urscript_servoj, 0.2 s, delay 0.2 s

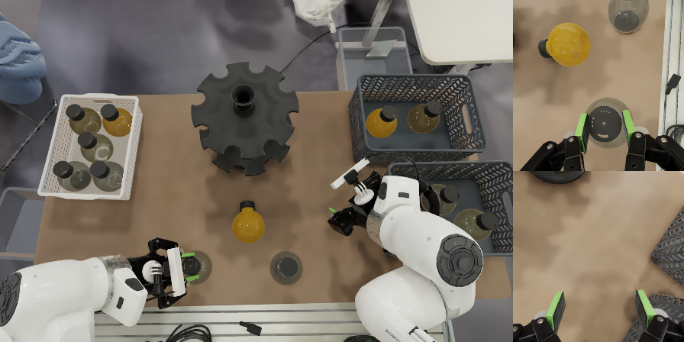R joints 19 -16 4 -157 3 173 -18, 473 -221 109, 46 18 -87, 60 -78 15, 85. L joints -65 -38 38 -171 -17 166 65, 326 144 100, 15 -59 -79, -97 -25 0, 41. Camera 292 -5 862, 32 0 -95, -1 -100 0
servoj([0.3266, -0.2744, 0.0665, -2.7437, 0.0462, 3.0236, -0.3119]) # right
rq_move(1) # right
servoj([-1.1308, -0.6629, 0.6676, -2.9791, -0.2889, 2.9054, 1.1315]) # left
rq_move(132) # left

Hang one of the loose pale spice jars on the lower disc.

servoj([-1.0566, -0.6368, 0.5768, -2.9145, -0.2890, 2.8887, 1.0098]) # left
rq_move(161) # left
